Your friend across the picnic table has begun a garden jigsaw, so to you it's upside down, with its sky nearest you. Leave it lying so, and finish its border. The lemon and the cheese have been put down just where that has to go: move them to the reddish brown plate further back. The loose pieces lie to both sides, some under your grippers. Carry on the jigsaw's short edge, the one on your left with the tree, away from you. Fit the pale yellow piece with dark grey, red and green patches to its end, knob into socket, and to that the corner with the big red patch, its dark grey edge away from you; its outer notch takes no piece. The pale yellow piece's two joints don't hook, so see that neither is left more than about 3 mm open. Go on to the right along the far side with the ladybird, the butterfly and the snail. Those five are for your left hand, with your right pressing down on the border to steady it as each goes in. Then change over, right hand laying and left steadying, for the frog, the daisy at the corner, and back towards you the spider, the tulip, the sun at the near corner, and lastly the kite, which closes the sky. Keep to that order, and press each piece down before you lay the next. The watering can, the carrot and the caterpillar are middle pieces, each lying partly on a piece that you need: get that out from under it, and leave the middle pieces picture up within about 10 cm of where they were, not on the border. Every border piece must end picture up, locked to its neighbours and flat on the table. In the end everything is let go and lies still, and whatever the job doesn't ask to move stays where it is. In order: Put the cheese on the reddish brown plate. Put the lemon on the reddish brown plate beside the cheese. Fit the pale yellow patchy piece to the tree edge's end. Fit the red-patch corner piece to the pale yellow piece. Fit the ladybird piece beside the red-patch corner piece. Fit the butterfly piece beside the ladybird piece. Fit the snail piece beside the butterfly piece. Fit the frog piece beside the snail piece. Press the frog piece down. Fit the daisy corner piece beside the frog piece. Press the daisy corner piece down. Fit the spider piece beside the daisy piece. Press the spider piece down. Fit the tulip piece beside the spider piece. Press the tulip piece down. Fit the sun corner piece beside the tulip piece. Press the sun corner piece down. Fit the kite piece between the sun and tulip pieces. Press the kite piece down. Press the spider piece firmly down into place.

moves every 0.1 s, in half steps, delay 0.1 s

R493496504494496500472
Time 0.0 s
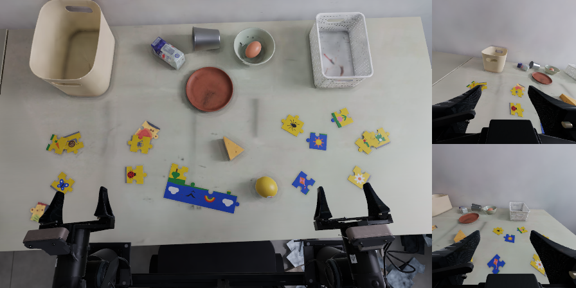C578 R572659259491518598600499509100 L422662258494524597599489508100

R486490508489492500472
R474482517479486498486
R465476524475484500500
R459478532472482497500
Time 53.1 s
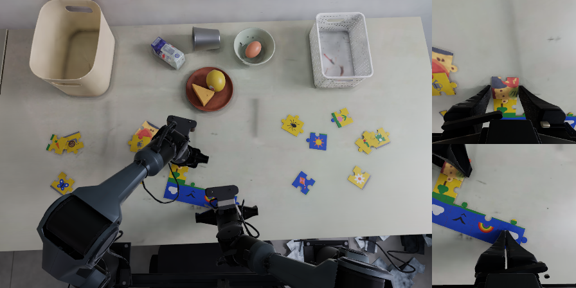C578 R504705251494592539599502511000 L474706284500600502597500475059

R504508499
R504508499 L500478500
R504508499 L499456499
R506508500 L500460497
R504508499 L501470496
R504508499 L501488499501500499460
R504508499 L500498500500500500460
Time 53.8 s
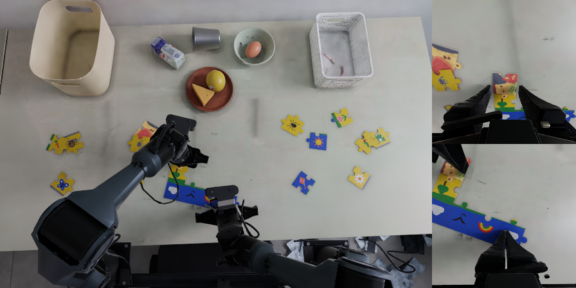C578 R504705251494592539599502511000 L474703283500600502597500475052

R504508499 L500506500500500500472
R504508499 L499512499500500500491
R504508499 L499510499
R504508499 L500506500
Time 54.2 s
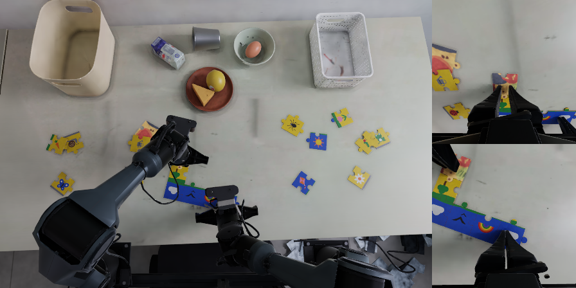C578 R504705251494592539599502511000 L474704283500600501597501475017

R504508499
R504508499
R504508499
R504508499
R504508499 L500504500
R504508499 L500510500
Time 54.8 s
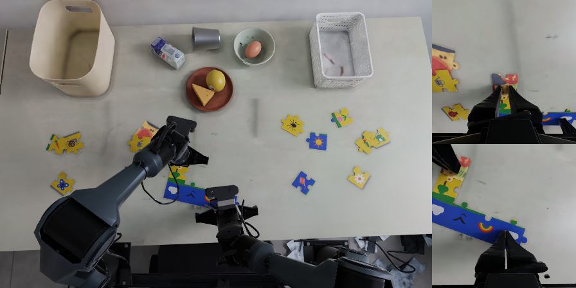C578 R504705251494592539599502511000 L474705283500600501597501475017

R504508499 L499514499
R504508499 L497516497
R504508499 L499510499
R506508500 L499510499
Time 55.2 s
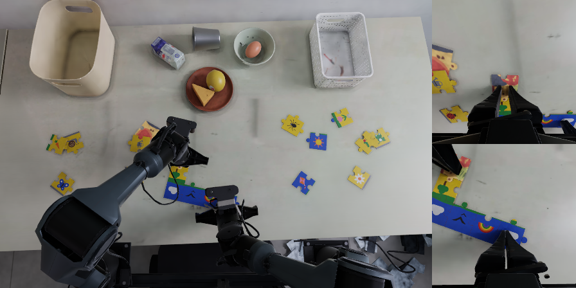C578 R504705251494592539599502511000 L474706283500600502597500475017

R504508499 L499510499
R504508499 L499510499
R504508499 L499510499
R504508499 L499510499
R506508500 L499510499
R504508499 L499510499
R504508499 L499510499
R504508499 L499510499
R504508499 L499508499
R504508499 L499510499
R504508499 L499510499
R504508499 L499508499
R504508499 L499484499
R504508499 L497458497
R504508499 L497458497
R504508499 L499462499
R504508499 L480468520501512499540
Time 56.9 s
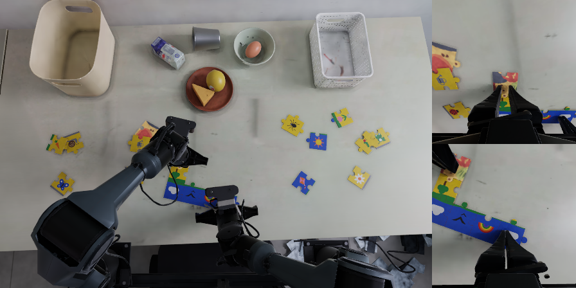C578 R504705251494592539599502511000 L474703282500600501597500475017

R504508499 L462470538501522499540
R504508499 L445474552501528499540
R504508499 L433478560500528500528
R504508499 L435482556500526500515
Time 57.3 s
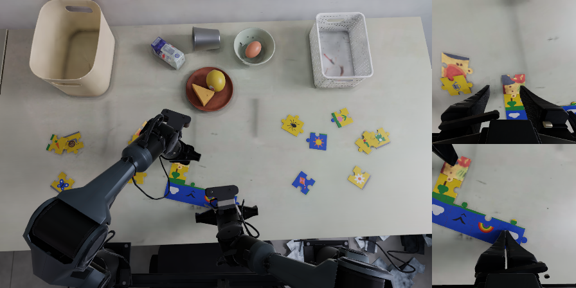C578 R504705251494592539599502511000 L468701287501600501594500465069

R504508499 L438488553499526501500
R504508499 L440492548499524501500
R504508499 L447492541499520501500
R504508499 L456492535500518503500
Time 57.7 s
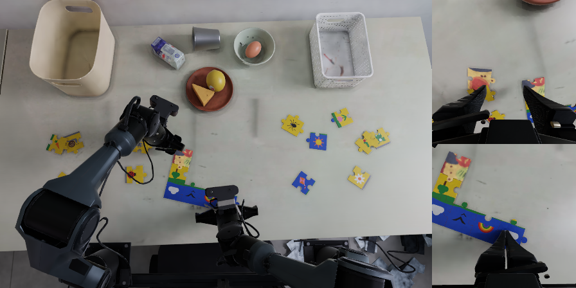C578 R504705251494592539599502511000 L458700296501600501589500454079

R504508499 L469492525499512501500
R504508499 L473494521499512501500
R504508499 L473496518499512501500
R504508499 L476496518500512503500
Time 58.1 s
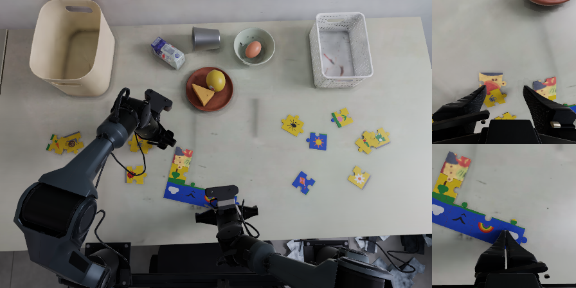C578 R504705251494592539599502511000 L454701300501600501585499448079

R504508499 L479494515500512503500
R504508499 L480494514500510503500
R504508499 L479494515500510503500
R504508499 L476496515500510503500
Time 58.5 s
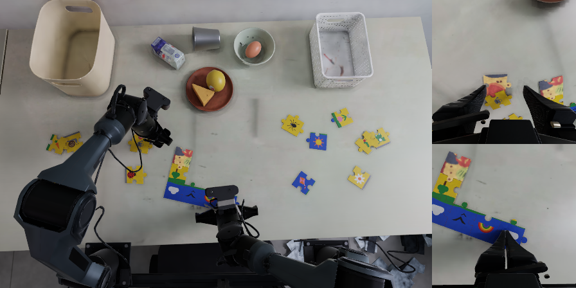C578 R504705251494592539599502511000 L451702301501600501583499444079

R504508499 L479494513499510501500
R506508500 L484492510499508501500
R504508499 L487490507
R504508499 L490490504
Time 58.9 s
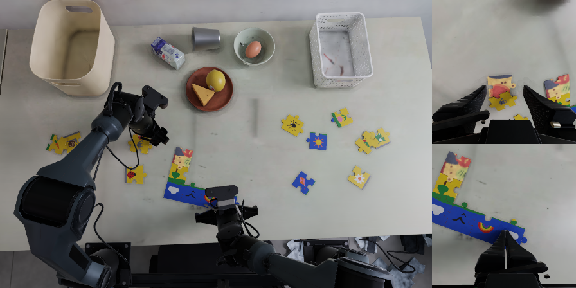C578 R504705251494592539599502511000 L450702303501600500580499440079

R504508499 L490490504
R504508499 L491490506
R504508499 L493492504
R504508499 L496496501
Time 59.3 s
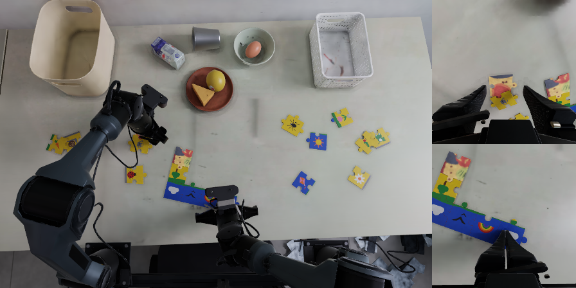C578 R504705251494592539599502511000 L449701303501600500580499440079

R504508499
R504508499
R506508500
R504508499
R504508499
R504508499
R504508499 L497508500
R504508499 L496518501
R504508499 L497524500
R504508499 L497528497
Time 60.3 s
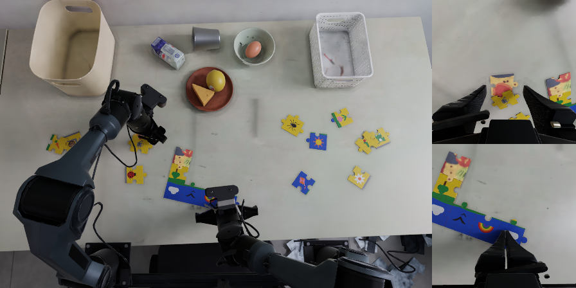C578 R504705251494592539599502511000 L448702303501600499580499440079

R504508499 L499526499
R504508499 L499524499500500503500
R504508499 L499522499
R504508499 L500520497
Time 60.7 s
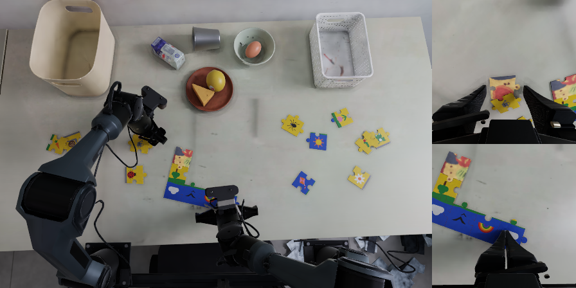C578 R504705251494592539599502511000 L448705303500600499579499439079

R504508499 L501514499
R504508499 L501510499
R504508499 L501508499
R504508499 L501508499
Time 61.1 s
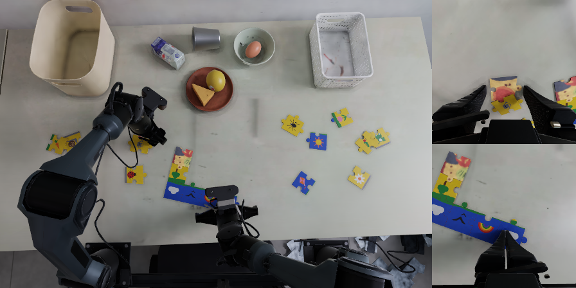C578 R504705251494592539599502511000 L447706303499600499579500439079

R504508499 L503508497500498500495
R504508499 L501508496499498499495
R504508499 L500506497499498499495
R504508499 L500506497500498500495
R504508499 L501504499500500500495
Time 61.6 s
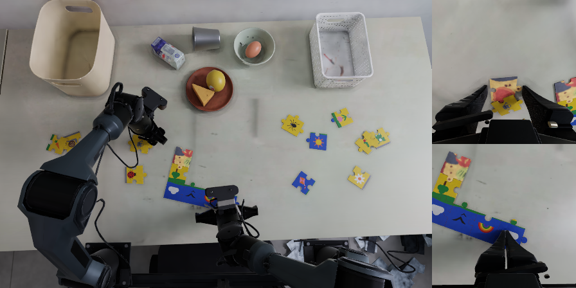C578 R504705251494592539599502511000 L448706303500600499580500440072

R504508499 L500504497500500500495
R504508499 L499506499500500500495
R504508499 L500504500500500500495
R504508499 L500504500500500500495
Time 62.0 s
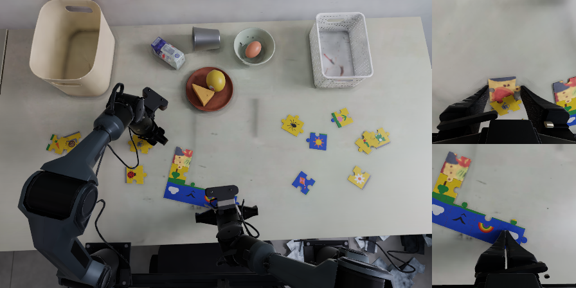C578 R504705251494592539599502511000 L448706303500600499580500439065

R504508499 L500504500500500500495
R504508499 L500504500500500500495
R504508499 L499504499500500500495
R504508499 L500504500500500500495
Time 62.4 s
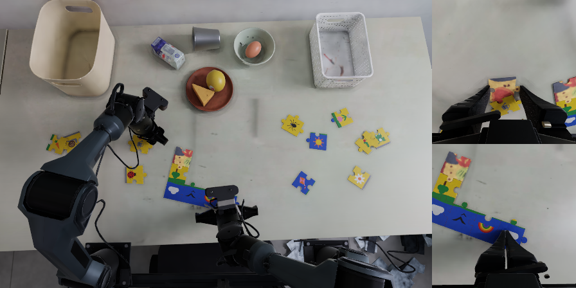C578 R504705251494592539599502511000 L448706303500600499580500439062

R504508499 L500504500500500500509
R504508499
R504508499 L499486499
R504508499 L499468499
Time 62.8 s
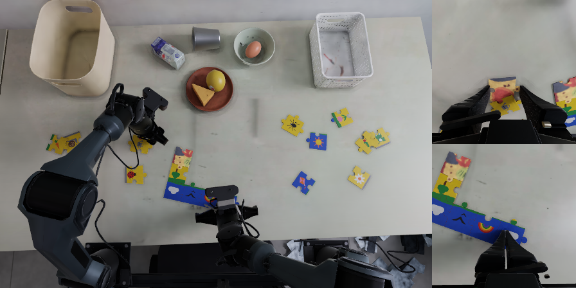C578 R504705251494592539599502511000 L448706303500600500580500439062

R504508499 L503458503
R506508500 L507446510
R504508499 L520446526
R504508499 L528452534
R504508499 L527462533
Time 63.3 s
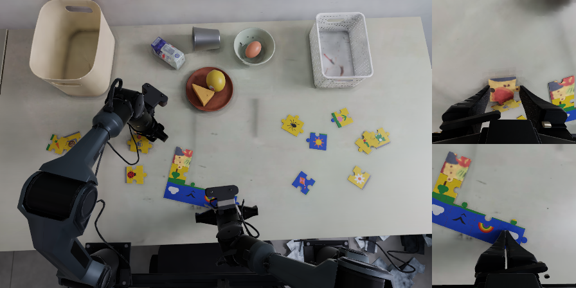C578 R504705251494592539599502511000 L449702306500600499580500440062

R506508500 L527474524
R504508499 L524480519499502499500
R504508499 L521480516
R504508499 L520480514
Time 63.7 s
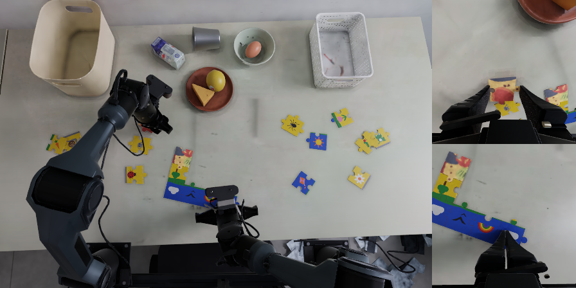C578 R504705251494592539599502511000 L452701310500600500580500440062

R504508499 L518478513
R504508499 L521478513
R504508499 L521478513
R504508499 L518478507
